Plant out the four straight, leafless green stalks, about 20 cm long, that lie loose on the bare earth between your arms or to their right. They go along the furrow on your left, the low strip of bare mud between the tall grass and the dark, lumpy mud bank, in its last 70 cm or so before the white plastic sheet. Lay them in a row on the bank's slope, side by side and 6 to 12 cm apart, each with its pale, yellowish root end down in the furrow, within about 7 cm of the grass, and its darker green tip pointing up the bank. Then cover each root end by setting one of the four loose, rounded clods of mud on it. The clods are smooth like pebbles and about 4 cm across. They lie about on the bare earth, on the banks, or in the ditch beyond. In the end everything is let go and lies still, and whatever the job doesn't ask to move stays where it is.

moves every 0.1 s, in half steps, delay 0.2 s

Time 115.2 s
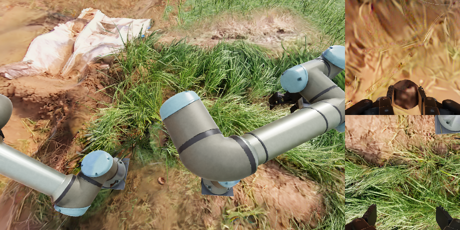C562 R625668347500600500401500515087 L248749336514596474440487421036

L595392581500498496490
L603422588
L612444594
L622474601500500498490
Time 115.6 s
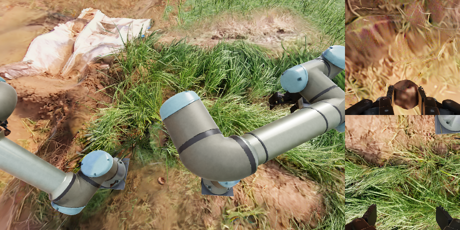C562 R625668347500600500401500515087 L265730350516595474441488420036

L624486605502500496490
L629496608
L631496608500500496490
L631496608
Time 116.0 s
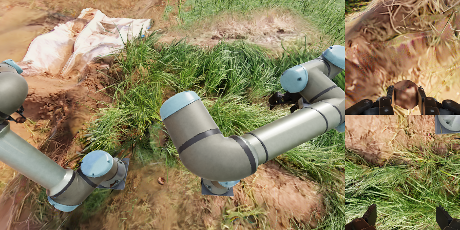C562 R625668347500600500401500515087 L287727369518595474440490420036

L629496608500500496490
L629498606
L629496608502498496490
L631498606
